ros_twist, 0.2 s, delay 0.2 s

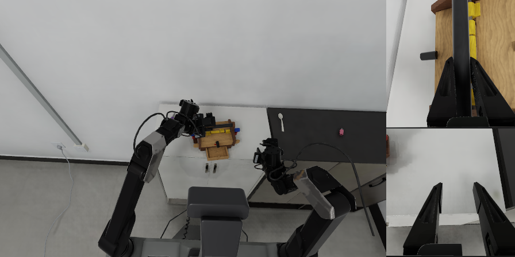R 389 -246 74, 86 -4 -52, -5 -100 -2, 35. L 475 -10 117, 38 -69 -61, -90 -14 -41, 17. Camera -84 50 927, 56 2 -83, 3 -100 0

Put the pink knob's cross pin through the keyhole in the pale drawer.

right_twist: {linear: {x: 0.040, y: -0.119, z: -0.002}, angular: {x: 0.00, y: 0.00, z: -0.07}}
right_gripper: {position: 0.036}
left_twist: {linear: {x: 0.000, y: 0.000, z: 0.000}, angular: {x: 0.00, y: 0.00, z: 0.00}}
left_gripper: {position: 0.000}
